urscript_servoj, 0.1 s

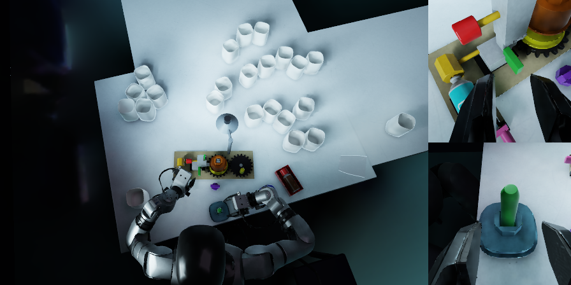R joints -29 -60 45 -3 31 -10 63, 177 -70 77, -21 83 -52, 97 25 0, 51. L joints -27 41 -11 -34 -64 72 22, 299 76 95, 65 -42 -64, -54 -84 0, 30. Camera 77 -22 1150, 33 0 -94, -1 -100 0
servoj([-0.5008, -1.0525, 0.7782, -0.0596, 0.5350, -0.1794, 1.0998]) # right
rq_move(91) # right
servoj([-0.4652, 0.7234, -0.1912, -0.5886, -1.1150, 1.2558, 0.3868]) # left
rq_move(158) # left

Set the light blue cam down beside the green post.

servoj([-0.4996, -1.0489, 0.7743, -0.0778, 0.5356, -0.1745, 1.0945]) # right
rq_move(90) # right
rq_move(159) # left
